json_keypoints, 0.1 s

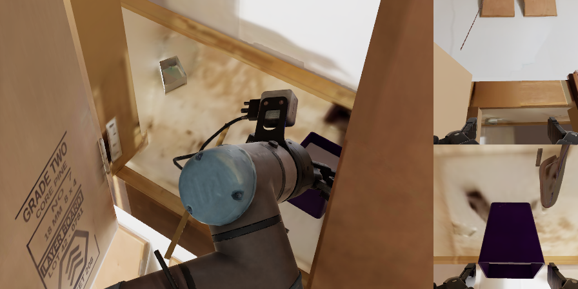R 655 179 104, 77 -4 -64, 5 100 -1, 88. L 254 599 101, 85 3 -52, -1 100 3, 88. Camera 149 1 764, 52 37 -77, 57 -82 0
{"right": {"points": [562.4, 184.6, 180.6, 651.8, 125.5, 104.3, 657.5, 232.9, 103.8]}, "left": {"points": [152.0, 595.6, 163.7, 253.7, 652.7, 103.0, 255.2, 545.2, 99.6]}}

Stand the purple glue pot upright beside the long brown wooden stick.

{"right": {"points": [577.4, 183.5, 164.0, 666.6, 124.1, 87.8, 672.4, 231.5, 86.8]}}
